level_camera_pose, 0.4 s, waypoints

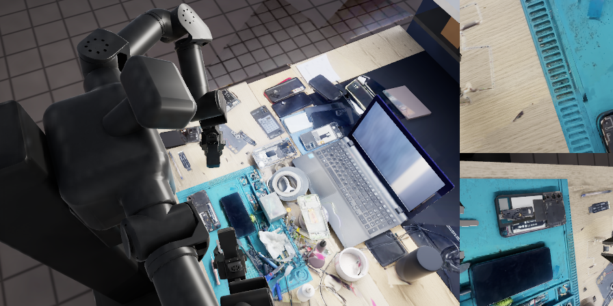R -9 1094 295, -16 75 64, 97 0 24, 33. L -59 1187 683, 0 100 2, -100 0 -6, 23. Camera 1231, 0 87 50, 100 0 0
R498773324484575564597500524033 L485797421500600502400500494023

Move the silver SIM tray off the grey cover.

R498773324484575564597500524034 L481804418500600500400500492014
